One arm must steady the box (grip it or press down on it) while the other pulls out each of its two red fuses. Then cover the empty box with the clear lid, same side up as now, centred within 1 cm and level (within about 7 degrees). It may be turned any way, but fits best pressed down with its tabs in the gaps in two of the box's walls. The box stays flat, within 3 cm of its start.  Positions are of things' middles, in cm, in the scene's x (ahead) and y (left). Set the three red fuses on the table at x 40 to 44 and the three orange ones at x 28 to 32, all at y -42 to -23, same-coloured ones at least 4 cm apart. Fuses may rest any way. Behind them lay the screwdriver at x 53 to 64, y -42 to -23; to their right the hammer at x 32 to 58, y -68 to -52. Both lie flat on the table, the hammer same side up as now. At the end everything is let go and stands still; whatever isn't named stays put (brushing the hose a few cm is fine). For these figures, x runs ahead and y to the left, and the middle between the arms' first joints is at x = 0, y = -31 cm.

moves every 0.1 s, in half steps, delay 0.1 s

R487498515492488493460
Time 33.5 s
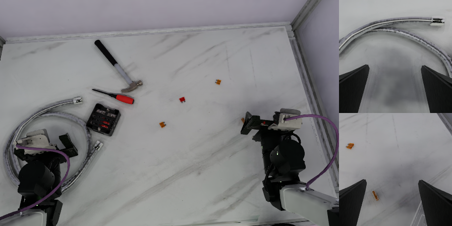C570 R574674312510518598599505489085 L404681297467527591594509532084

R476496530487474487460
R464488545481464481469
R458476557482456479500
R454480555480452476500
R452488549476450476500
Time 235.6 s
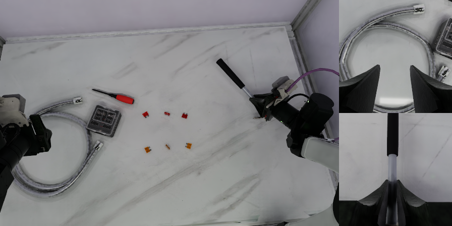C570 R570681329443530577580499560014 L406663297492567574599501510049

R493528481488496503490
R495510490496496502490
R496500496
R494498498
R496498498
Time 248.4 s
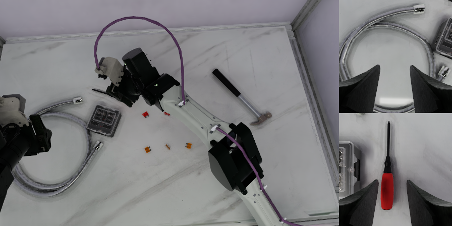C570 R457683334426561527532498595046 L406663297492567574599501510049

R507558483487504489500
R505548482489504489500
R505534484493504491500
R503528486492504493500
R503528486492504493500
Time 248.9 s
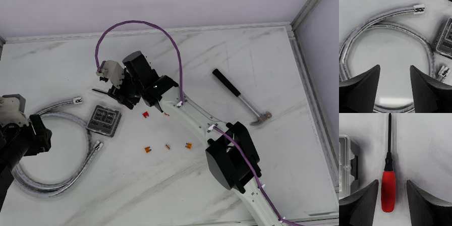C570 R457687333427563525532499595046 L406663297492567574599501510049

R503526488492504493500
R503526488492504493500
R503526488492504493500
R503526488494504494500
R503526488494504494500
R503524488494504494500
R503524488494504494500
R505524488494502494500
R505524488494502494500
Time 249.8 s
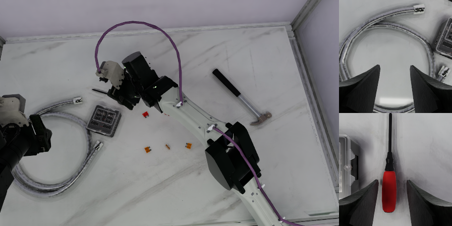C570 R457687333427564525533500594046 L406663297492567574599501510049

R505524490494502494500
R505524490494502494500
R505524490494502494500
R505524490494502494500
R505522490494502494500
R503520490494502496500
R503514492
R500508494
R500508494
R500510494
R500508494
R500508494
R500510494
R500508494
R500508494
R500510494
R500510494
R500508494498502498460
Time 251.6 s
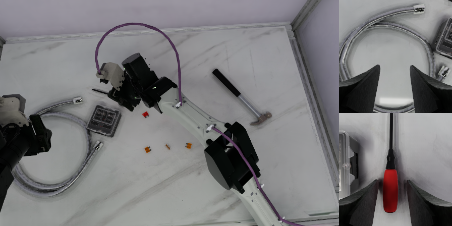C570 R458689332428565525533500594046 L406663297492567574599501510049

R500508494498502498460
R500510494498502498467
R500510494496502498479
R500510494498502498479
R500508494498502498479
R502474496502502502490
R504438498508502507490
R506406500511502511490
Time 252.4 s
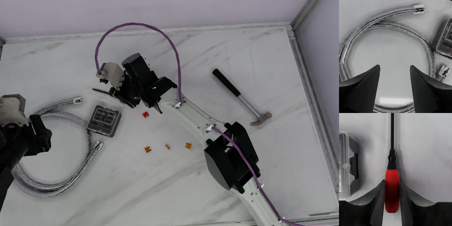C570 R458689332428565525533500594023 L406663297492567574599501510049

R508372503517500515490
R517344519523502520490
R512352523523502520490
R524348534525504520490
R545382548521506516490
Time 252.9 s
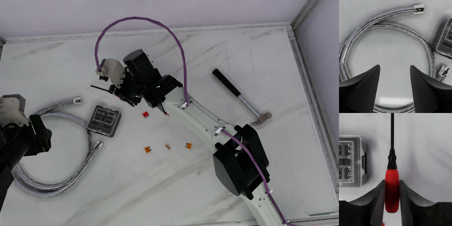C570 R459676331426561528534497594023 L406663297492567574599501510049

R568412559517508513490
R581428566515508511490
R585434567513508509490
R578430562515506511490
R570426553517502511490
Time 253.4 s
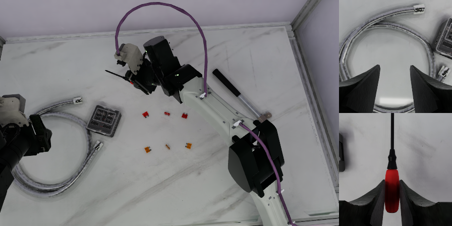C570 R475674343429561536543497590023 L406663297492567574599501510049

R570428549517502509490
R570426551517502509490
R572426554517502509490
R572442552513502509490
R570458549512502507490
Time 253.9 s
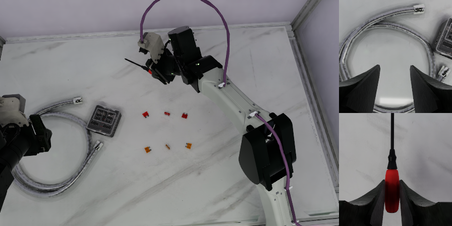C570 R489675352431561540548496588023 L406663297492567574599501510049

R555466538510500505490
R532494523504496502490
R511516509500494502490
R500530504496494502490
R496538500494492500490
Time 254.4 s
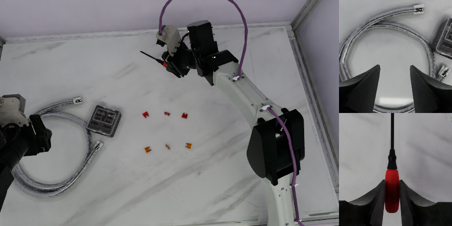C570 R498678357433562542551497586023 L406663297492567574599501510049

R496532500496494500490
R496516502498494502490
R496502504502494504490
R494490506504494504490
R494492506502494504490
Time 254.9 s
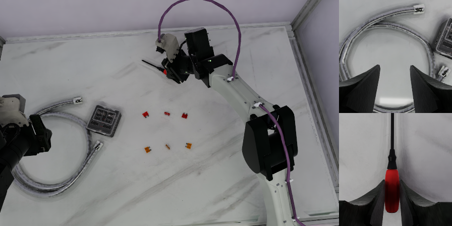C570 R499686355435565538551500586023 L406663297492567574599501510049

R496496506502494504490
R496498504500494502490
R498500502
R498498502500494502490
R496492504502494504490
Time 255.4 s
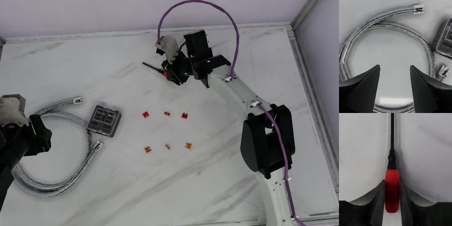C570 R499689355435567537551502586023 L406663297492567574599501510049

R496490504502496504490
R496490504502496504490
R496490504502496504490
R496490504504496504490
R496490504504496504490
R498490504502496504490
R496490504502496504490
R496490504502496504490
R496490504504496504490
R496490504502496504490
R496490504502496504490
R496490504502496504490
R496490504502496504490
R498490504504496504490
R498490504502496504490
R498490504
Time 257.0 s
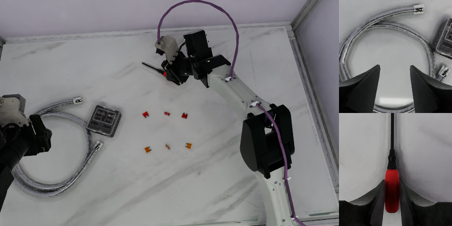C570 R498689355435567536550502586023 L406663297492567574599501510049

R498490504
R500490504
R500490504
R502490504
R500490504504498502518
R500490504504498502518
R500490504504498502517
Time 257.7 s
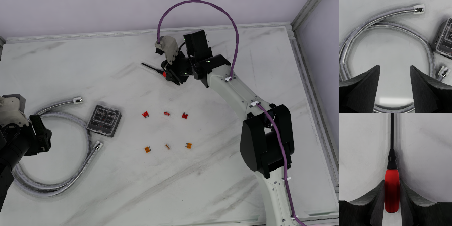C570 R498689355434566536550502587038 L406663297492567574599501510049

R502490504
R502490504
R502490504
R500492504
R500460506508498503500
R498428506514498505500
R497398508519498507500
R497366510523498510500
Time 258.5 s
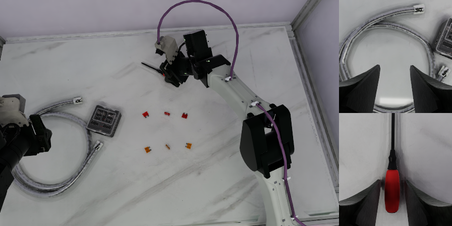C570 R498688355434566536549502587039 L406663297492567574599501510049

R502348502523510512500
R507348490519520511500
R514382475507536509500
R518416471499550508500
R517452467492556505500
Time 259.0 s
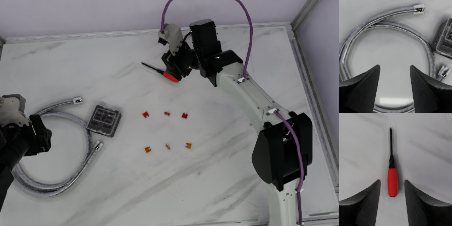C570 R500669352435560546557499582039 L406663297492567574599501510049

R517472465488560505500
R521474467488562505500
R526470470490566505500
R528462472490566505500
R526458472492566505500
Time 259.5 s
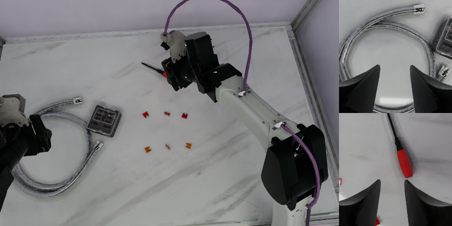C570 R503671343452568555579508560039 L406663297492567574599501510049

R528462470492566505500
R533474460488566503500
R536480455484568503500
R538484453482568501500
R540484451482568501500
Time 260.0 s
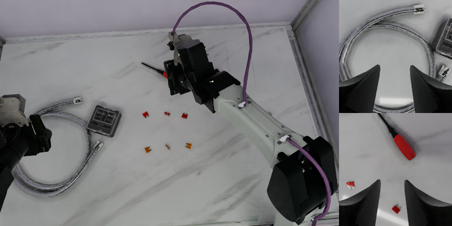C570 R505669337469573561594514531039 L406663297492567574599501510049

R542486449482568501500
R544486447482568499500
R546486447482568499500
R546490445482566497500
R544490447482566497500
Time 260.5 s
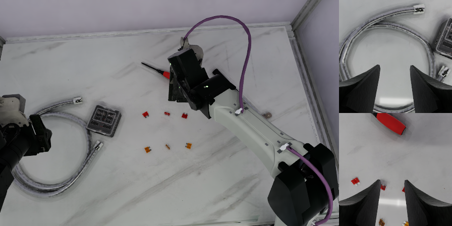C570 R509672327489582556599516496039 L406663297492567574599501510049

R539500457485558493500
R535506467487550491500
R530514476491540489500
R527526482491528487500
R523534488493520485500
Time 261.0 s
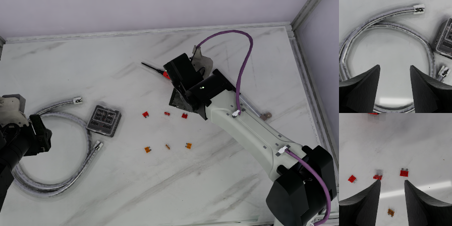C570 R512674321502588548595514471039 L406663297492567574599501510049

R521534494495514484500
R518528495497510484500
R518522497499508486500
R516516499499508486500
R516516499499506486500
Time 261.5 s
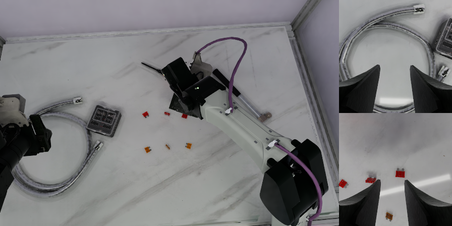C570 R513680319506590544594510468039 L406663297492567574599501510049

R516518499499506486500
R516512499501506486500
R516506499501506488500
R516500499503506488500
R516500501503506488500
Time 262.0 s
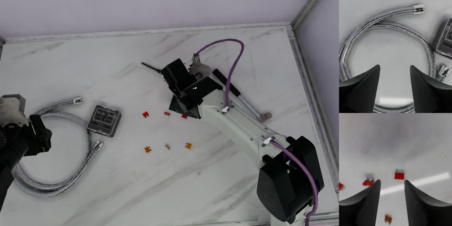C570 R513682319507590542594508468039 L406663297492567574599501510049

R516500501503506488500
R516500501503506488500
R516500499503506488500
R516498499503506488500
R514498501503506490500
R512498501503506492500
R512498501503504492500
R512500501503504492500
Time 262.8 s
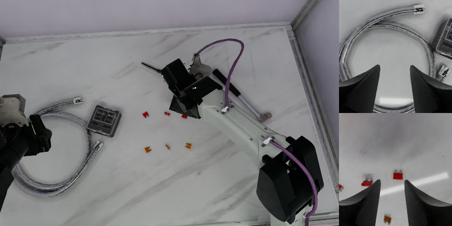C570 R513682319508590542594507467039 L406663297492567574599501510049

R512500501503504492500
R512500501503504492500
R512500501503504492500
R512500501503504492500
R510500501503504492500
R506500498500504494500
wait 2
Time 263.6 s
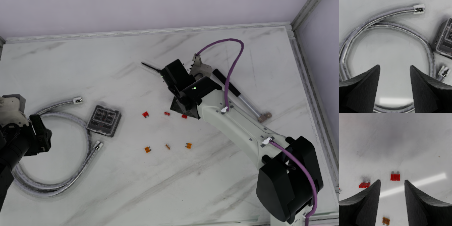C570 R515682319512589543594504465039 L406663297492567574599501510049

hold
hold
hold
hold
hold
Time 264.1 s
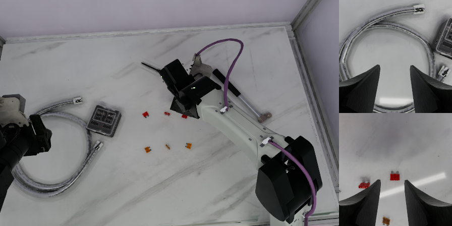C570 R515682319513589543593504465039 L406663297492567574599501510049

R498516496498498498500
R498528494496496498500
R499530492
R501534492496496498500
R501534492496496498500
R501534492496496496500
R503532492496496496500
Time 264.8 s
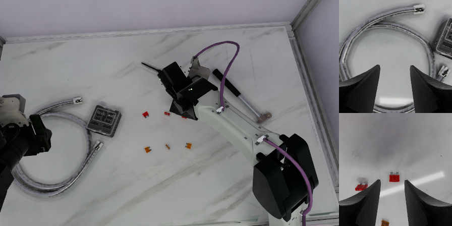C570 R514685318514590541594501465039 L406663297492567574599501510049

R503532492496496496500
R504528494
R506530494496498498500
R507532492496498496500
R506528494
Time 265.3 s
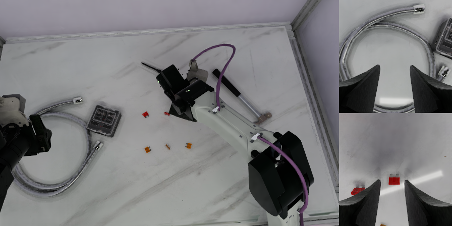C570 R514689318515591539594499466039 L406663297492567574599501510049

R506522494
R504516496
R504512496
R504512496
R504512496
R504512496
R504512496
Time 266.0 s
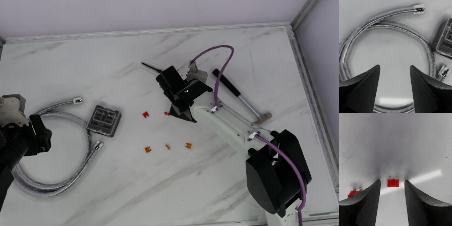C570 R515690318516591539594498466039 L406663297492567574599501510049

R504510496
R504510496
R504510496
R504510496
R504510496
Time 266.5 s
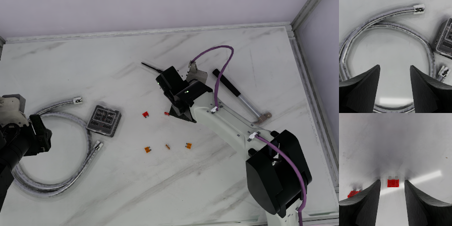C570 R515690318516591539594499466039 L406663297492567574599501510049

R504510496
R504510496
R504512494
R504514494
R504514494
R504514494
R504514494496498500494
R504514494496498500494
R504514494496498500488
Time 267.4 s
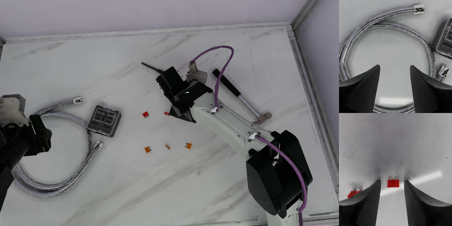C570 R515690318516590540594499466035 L406663297492567574599501510049

R504514494494498500488
R505514492494498500488
R503514492494498500488
R503514492494500500488
R503514492494500500489
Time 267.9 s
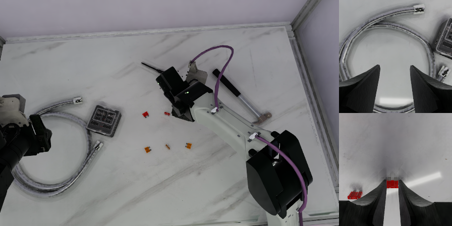C570 R515690318516590541594498466017 L406663297492567574599501510049

R503514492494500500491
R503514492494500500494
R503514492494498500495
R503514492494498500504
R503514492494500500500
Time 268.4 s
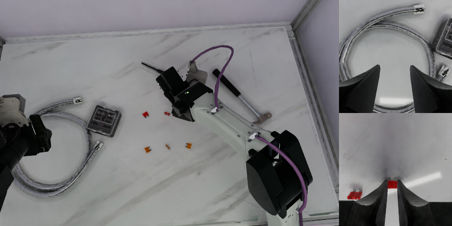C570 R515690318516590541594498466016 L406663297492567574599501510049

R503514492494500500500
R503514492494500502500
R503514492494500500500
R503514492494500500500
R503514492494500500500
R503514492494498500500
R503514492494498500500
R503514492494500500500
R503514492494500502500
R503514492494500500500
R503514492494500500500
R500478496502498506500
R496440500509498511500
R494406504515498517500
R491372507522500522500
R488358531524502522500
R488362547521504520500
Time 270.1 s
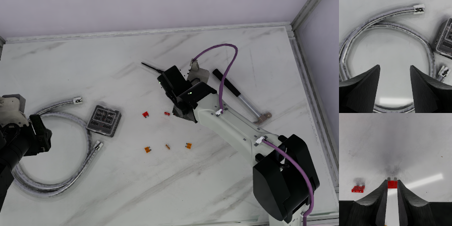C570 R514681319512588546594505467016 L406663297492567574599501510049

R493430542507502511500
R498490524496502502500
R510540503486502495500
R511562493481500491500
R506542494486500495500
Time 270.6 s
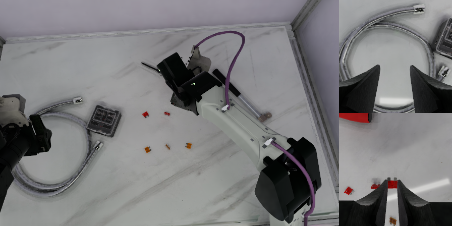C570 R513680323513588546594505465016 L406663297492567574599501510049

R504522500490500499500
R502508504
R500504504496500502500
R500502504496500502500
R500502504
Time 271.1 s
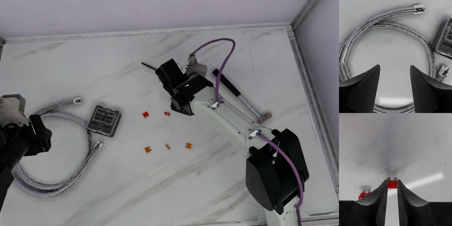C570 R514687322516590541594499465016 L406663297492567574599501510049

R500500504496500502500
R500498506
R500498504496500502500
R500492506
R500490506
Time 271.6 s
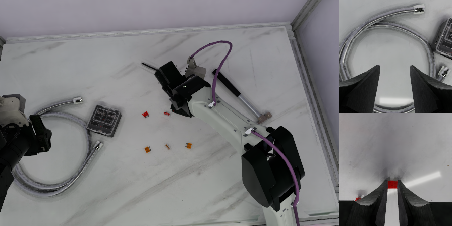C570 R514690321517590539594497465016 L406663297492567574599501510049

R500490506
R500490506
R500490506
R500490506
R500490506
R500490506
R500490506
R500490506
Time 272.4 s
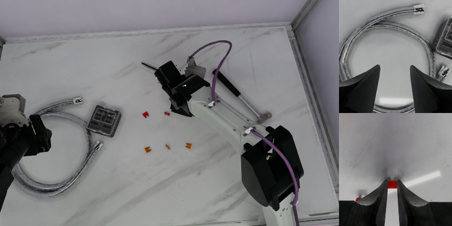C570 R514690321517590539594497465016 L406663297492567574599501510049

R500490504
R500490504
R500490504
R500490504
R500490504
R500490504
R500490504
R498492502
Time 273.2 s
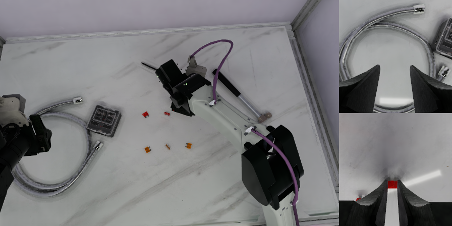C570 R514689322516591538594498465016 L406663297492567574599501510049

R498494502
R498496500
R498496500
R498496502
R498496502
R498496500
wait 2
R500502500
R500506500
R498506500
R500506500
R498506500500500500518
R500506500500500500518
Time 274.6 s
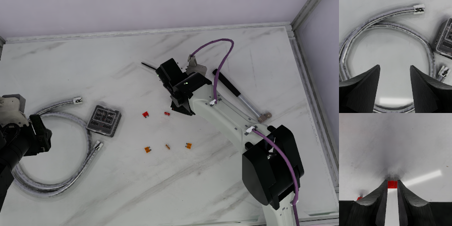C570 R514689322516591538594498465018 L406663297492567574599501510049

R500506500500500500515
R498504500
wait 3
R498474504508500505500
R496444506513500509500
R493416508519500511500
R493390512523500516500
R497370512529498518500
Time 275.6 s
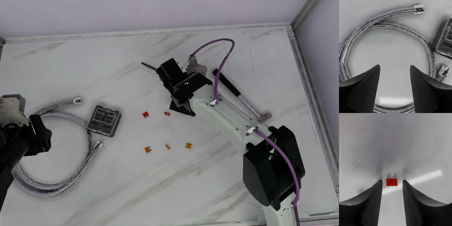C570 R514685322514590540594501465033 L406663297492567574599501510049

R503366508531496518500
R533392494529488512517
R557418486528480506517
R565442485526476502512
R569450489528472500500
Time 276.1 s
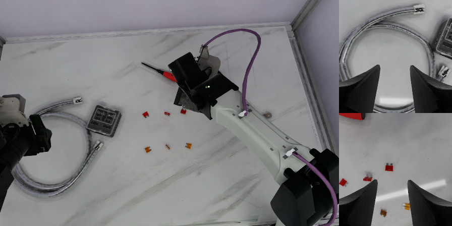C570 R522670319508586551596508472050 L406663297492567574599501510049

R565454493530468500500
R563460491530466498500
R565458491530466498500
R565456493532464498500
R563460493530464498500
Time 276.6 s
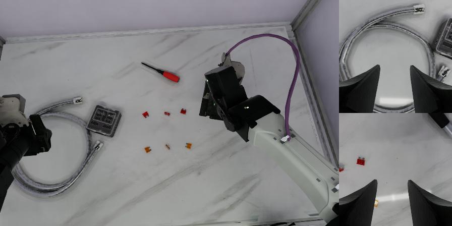C570 R537668314501581559599507488050 L406663297492567574599501510049

R565460491530462498500
R561462491530462496500
R557466490530462496500
R534468497526470498500
R524470500524472500500
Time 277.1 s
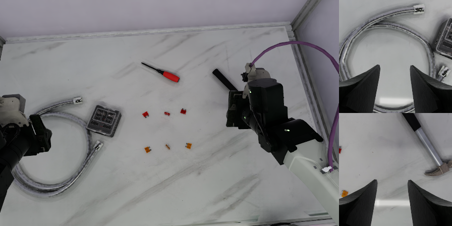C570 R553665309494575566600504505050 L406663297492567574599501510049

R518474501522474500500
R520478498520476500500
R520476498520480500500
R514474501520482500500
R508476501518484501500
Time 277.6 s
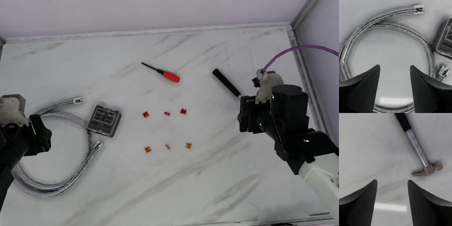C570 R559663308488571569599502515050 L406663297492567574599501510049

R508480501516486501500
R508480503516488501500
R508482501516488501500
R506480502516488501500
R500480504516490503500
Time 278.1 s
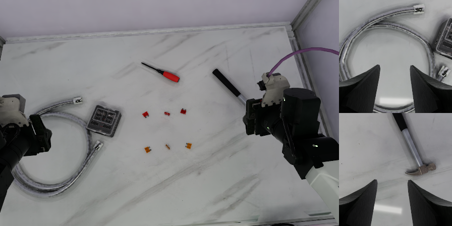C570 R562663307485570570598500520050 L406663297492567574599501510049

R496480506514492503500
R491482507514494503500
R491484507512494503500
R493484508512496503500
R491484507512496503500
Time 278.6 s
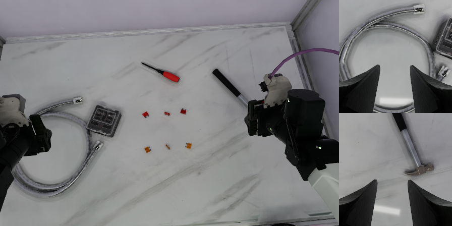C570 R562663307484569570598500522050 L406663297492567574599501510049

R493484508512496503500
R493484508512496503500
R493484508512496503500
R493484508512498503500
R493484508512498505500
R494484506512498503500
R494486506510498503500
R494488504508498503500
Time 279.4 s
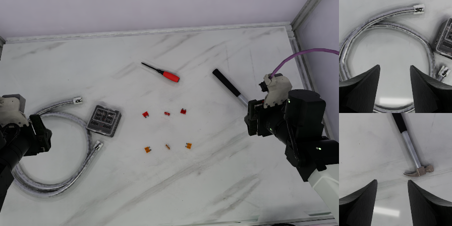C570 R562662307483568571597500523050 L406663297492567574599501510049

R494488506508498503500
R494488506508498503500
R496490506508498503500
R496488506508498503500
R494488506508498503500
R496488506508498503500
R496490504508498503500
R496490504508498503500
R496490506508498503500
R496490504508498503500
R496488506508498503500
R496490504508498503500
R496490504508498503500
R496490504508498503500
R496488504508498503500
R496488506508500503500
R498490506506500502500
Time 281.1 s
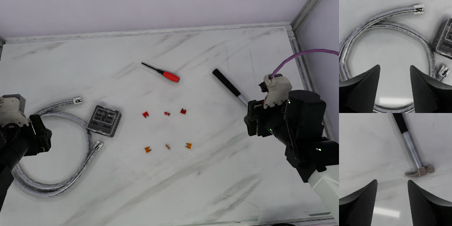C570 R562662307483567572597500523050 L406663297492567574599501510049

R498492506506500502500
R498492504
